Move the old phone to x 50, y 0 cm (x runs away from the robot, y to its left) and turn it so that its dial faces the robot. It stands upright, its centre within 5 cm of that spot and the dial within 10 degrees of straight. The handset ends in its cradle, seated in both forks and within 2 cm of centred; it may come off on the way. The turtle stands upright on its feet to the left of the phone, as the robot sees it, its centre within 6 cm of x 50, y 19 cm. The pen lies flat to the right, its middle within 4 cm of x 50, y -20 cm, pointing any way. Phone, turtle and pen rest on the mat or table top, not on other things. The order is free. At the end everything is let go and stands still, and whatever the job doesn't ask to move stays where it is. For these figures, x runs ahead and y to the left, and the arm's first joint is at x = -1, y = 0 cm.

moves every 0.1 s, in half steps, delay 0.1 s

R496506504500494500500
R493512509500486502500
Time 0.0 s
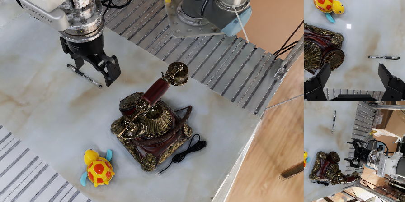C561 R472637348500600499584500446088

R484528522500468502494
R477540532500452502494
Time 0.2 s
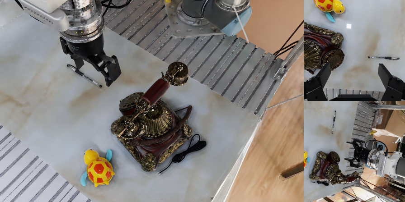C561 R472638348500600499586500449088

R466556547500432500487
R459568556502418500487
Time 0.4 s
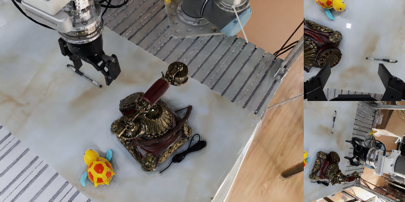C561 R470641350500600499591500459085

R454578564502406500483
R450584569500400500486
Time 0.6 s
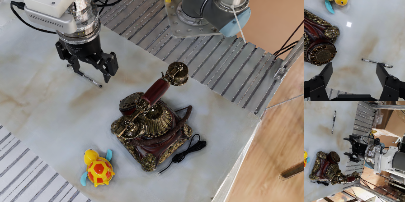C561 R468644353500600499596500471080

R448586571500396500482
R448588573500394500486
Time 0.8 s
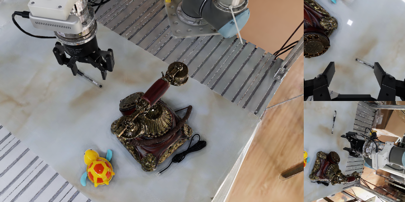C561 R464650358500600499600500497072

R448588571500394500483
R448590571500392500486
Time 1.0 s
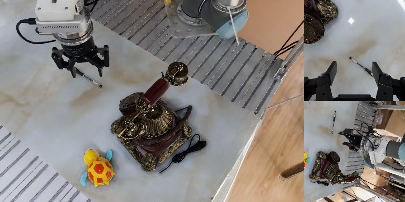C561 R462654361501600499599500514066

R448590573500392502483
R446590573500392502487
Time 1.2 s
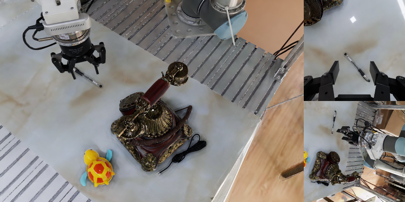C561 R458661366501600499591500541058

R450586569502402502485
R455578562502410500488
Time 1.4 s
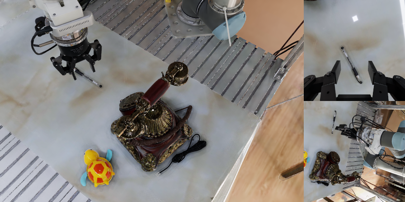C561 R455666371500600500580500560051

R464564549502428500490
R471550539500442500493
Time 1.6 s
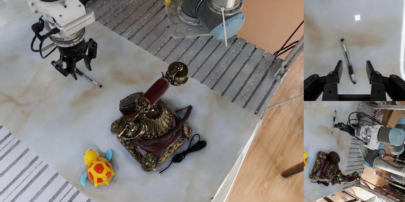C561 R452671374500600500568500574045

R480532526500462500495
R487520517500478500500
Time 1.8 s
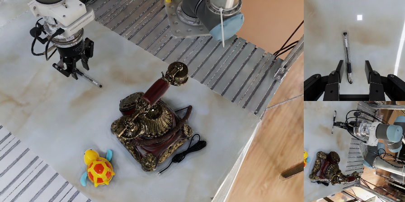C561 R451674376500600500559500581042

R493510509500488500500
R496506504
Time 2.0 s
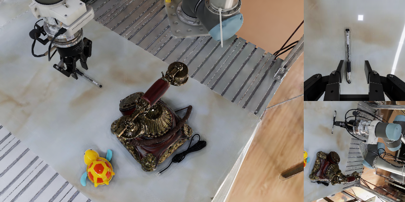C561 R450675377500600500556500583041

R498504502
hold
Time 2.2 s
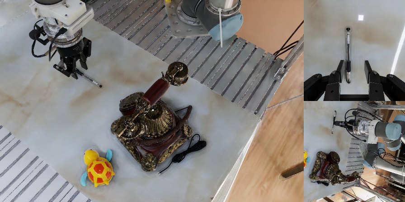C561 R450675377500600500555500584041

hold
hold
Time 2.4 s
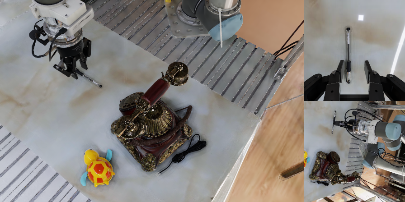C561 R450675378500600500554500584041

R501510508
R503516514
R504538522
R504556528
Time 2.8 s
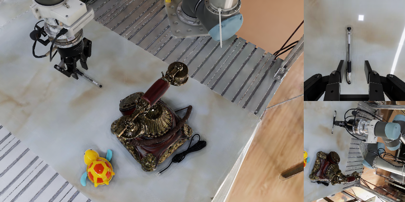C561 R450677378501600500554499584041

R504558522
R503556516
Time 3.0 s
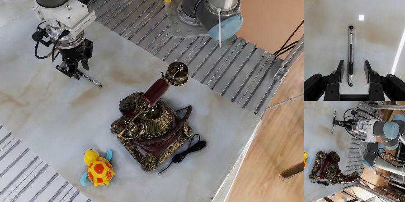C561 R451680380500600500554500584041

R503540510
R501526506
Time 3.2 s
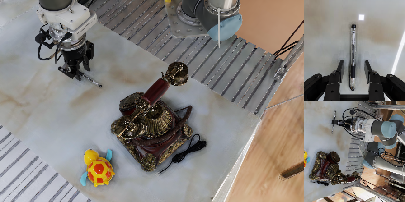C561 R451684381500600500554500584041

R500514504
R500506502
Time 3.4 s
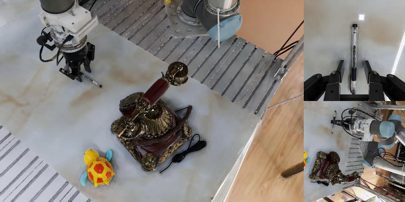C561 R451685381500600500554500584041

hold
hold
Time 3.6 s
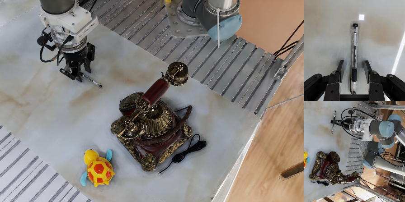C561 R451685381500600500554500584041

hold
hold
R500500500500500500460
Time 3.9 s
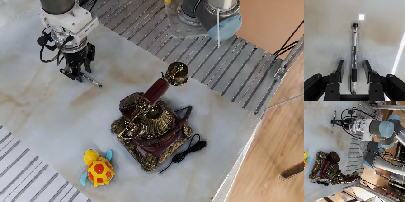C561 R451685381500600500554500584041

R500500500500500500460
R500500500500500500460
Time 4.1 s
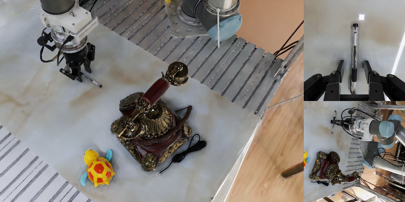C561 R451685381500600500554500584041

hold
R500500500500500500468
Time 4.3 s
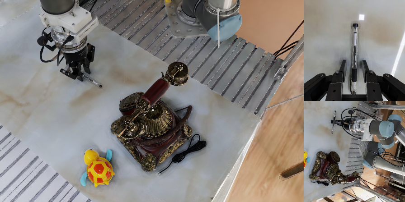C561 R451685381500600500554500584017

R500500500500500500483
R500492500500500500491
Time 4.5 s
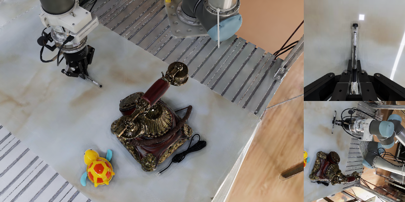C561 R451685381500600500554500584009

R500482500500500500491
R500474500500500500491
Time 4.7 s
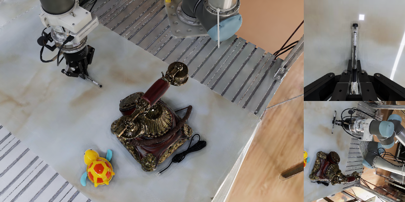C561 R451685381500600500554499584009

R498464498
R498470498
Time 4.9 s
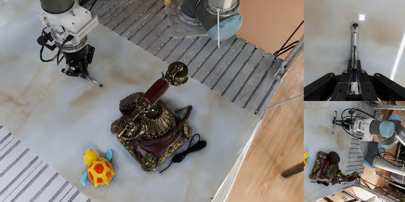C561 R451684382501600500554499584009

R498478498
R498484498
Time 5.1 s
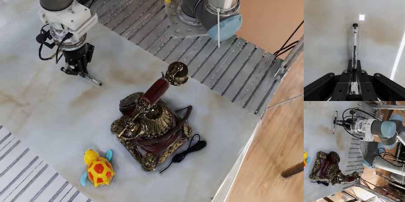C561 R451682381501600500554499584009

R498490498
R498492498
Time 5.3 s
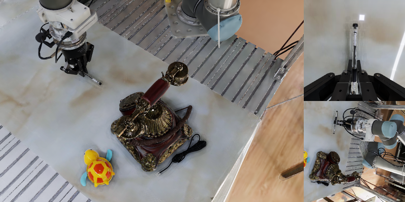C561 R451682381501600500554499584009

R498494498
R498494500
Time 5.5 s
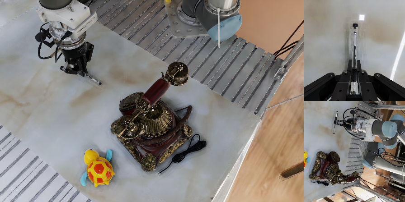C561 R451681381500600500554500584009

R500496500
R500496500
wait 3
R486498505
R475498508
R444498521
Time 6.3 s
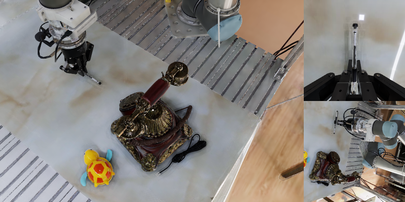C561 R450681382500600500554500584009

R416500532
R403508539
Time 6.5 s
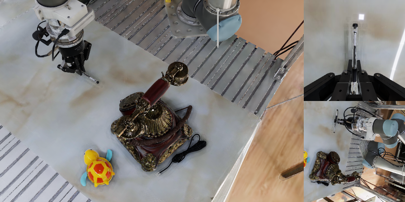C561 R447681383500600500554500584009

R399514541
R421526533
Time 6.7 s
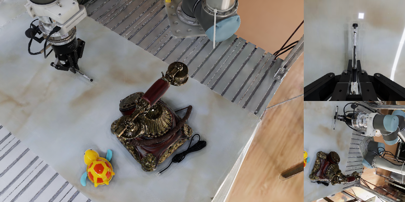C561 R441681385500600500554500584009

R442536523
R465530513
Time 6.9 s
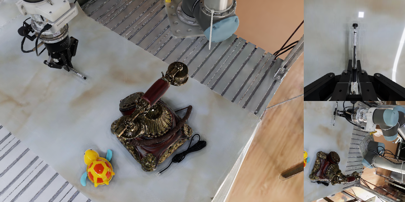C561 R436682387500600500554500584009

R481524508
R488514503
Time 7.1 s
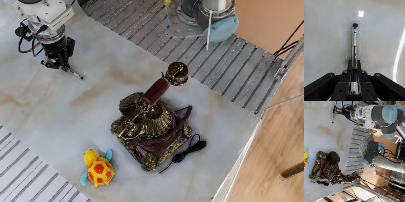C561 R434684388500600500554500584009

R494508503
R498506502
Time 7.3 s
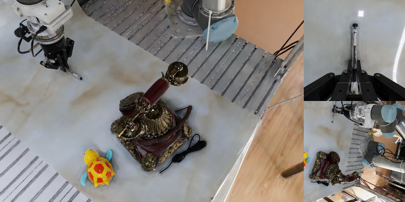C561 R434685388500600500554500584009

R498504500
R498504500
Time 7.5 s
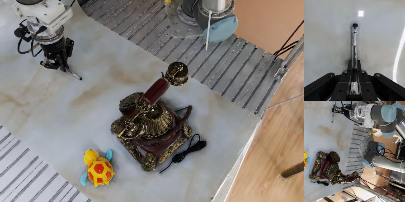C561 R433685388500600500554500584009

R500504500
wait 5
R500502500500500500523
R500502500500500500523
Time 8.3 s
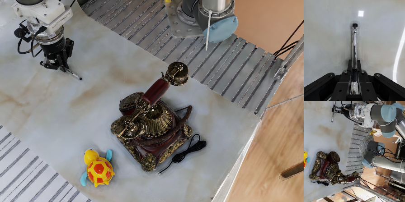C561 R433685388500600500554500584009

R500502500500500500523
R500500500500500500523
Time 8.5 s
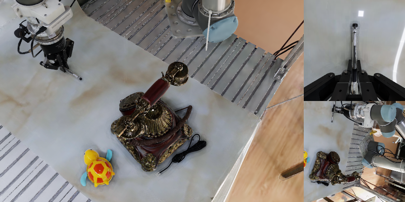C561 R433685388500600500554500584013

R500500500500500500520
hold
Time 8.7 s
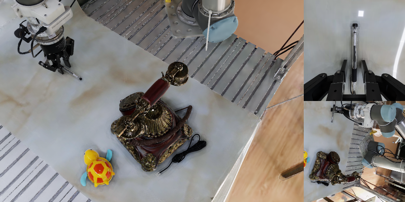C561 R433685388500600500554500584032

hold
hold
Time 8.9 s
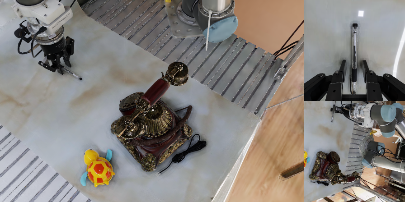C561 R433685388500600500554500584033

R500488500
R500474500
R506444497498500498500
R507414493498502496500
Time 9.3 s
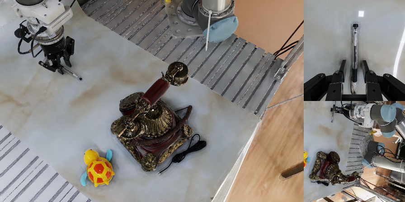C561 R434684388501600500554499584033

R536398475489504485500
R560390456482508474500
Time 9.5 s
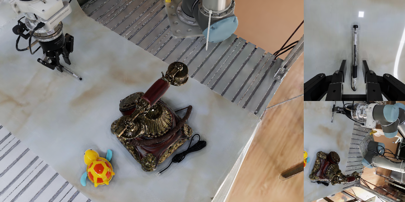C561 R434679388502600500555499584033

R594388433470512458506
R621386417463514449506
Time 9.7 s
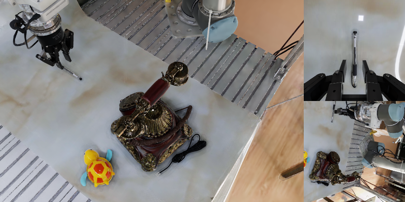C561 R439673385508600495556499583033

R638386405457516442510
R648384398452518438510
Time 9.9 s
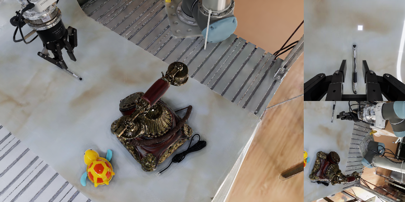C561 R446666380519597487559499581035

R651384394448518436510
R651382392446518437507
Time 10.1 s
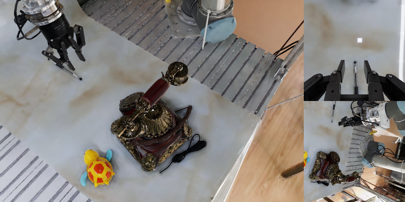C561 R456660374531592476561499579040

R651390388446518439508
R650398384446516439505
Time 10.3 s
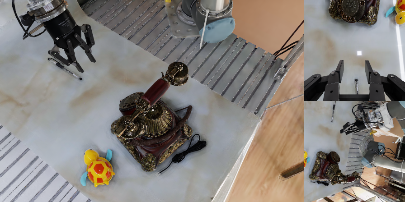C561 R465653367542584465564500577044

R639420389451514444500
R629442394455510450500
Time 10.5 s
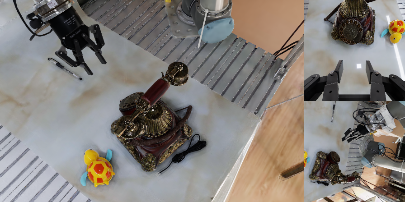C561 R472649362549576457566500575046

R601464413464508461500
R578478431473504472500
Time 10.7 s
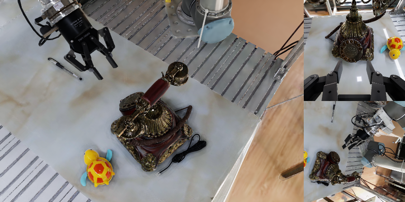C561 R482645354557563448568499573048

R550488453482502482500
R530494471489502489500
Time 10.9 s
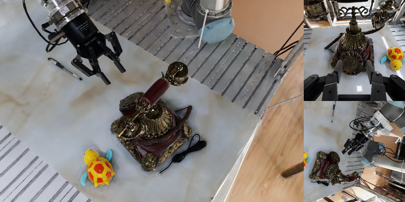C561 R486644350560557444568500573048

R517498484493502495500
R509498491
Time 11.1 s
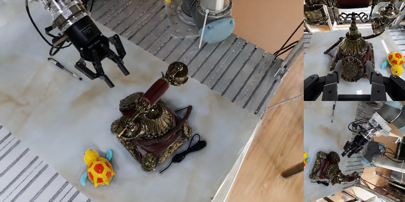C561 R488643349561555443569500573048

R506498495
hold
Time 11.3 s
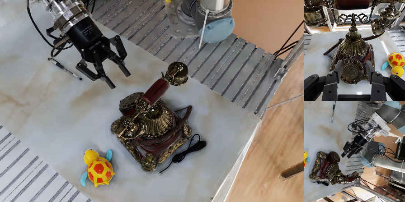C561 R488644348561554442569500573048

hold
hold
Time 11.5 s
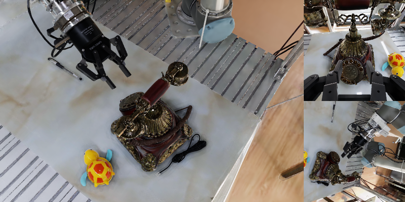C561 R488643348561554442569500572048

hold
hold
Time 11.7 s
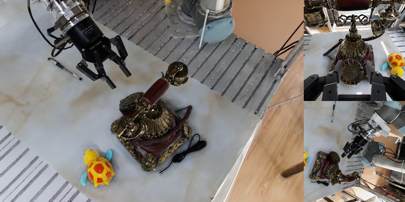C561 R488643348561554442569500572048

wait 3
R505502493
R515504487
R533506467
R554506449
